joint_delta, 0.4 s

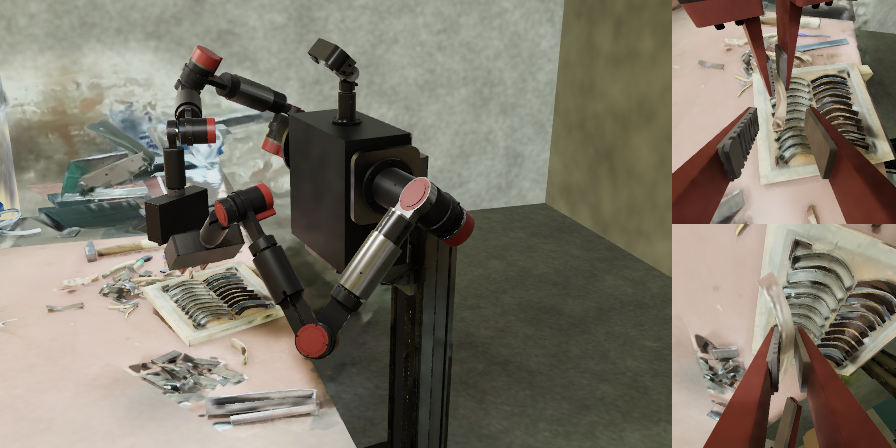R joints 25 107 -15 -63 -58 -82 -44, 429 -40 143, 0 0 -100, -89 -46 0, 10. L joints -130 -90 134 -116 -56 90 11, 420 15 155, 2 -76 -65, -100 -4 1, 37. Torso joints 647. Base. Head -9 49. Camera 827 1533 814, -41 -84 -34, -90 44 0

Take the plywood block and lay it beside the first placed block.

R500500500500500500500490 L506495509507510490511494 E500499
